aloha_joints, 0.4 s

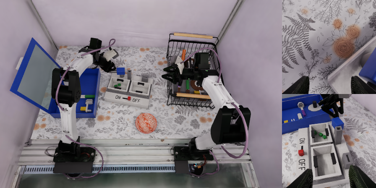R joints 3 84 65 -29 -57 -43, 349 -151 248, 33 85 -42, 93 -37 -1, 37. L joints -10 126 103 -38 23 35, 513 146 103, 37 -46 -81, -77 -63 1, 45. Camera -165 8 937, 50 -4 -87, -2 -100 4
[-0.176, 2.206, 1.799, -0.659, 0.399, 0.602, 0.48, 0.051, 1.471, 1.140, -0.512, -0.989, -0.751, 0.40]

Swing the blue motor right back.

[-0.264, 1.978, 1.416, -0.423, 0.152, 0.212, 0.48, 0.051, 1.471, 1.140, -0.512, -0.989, -0.751, 0.41]
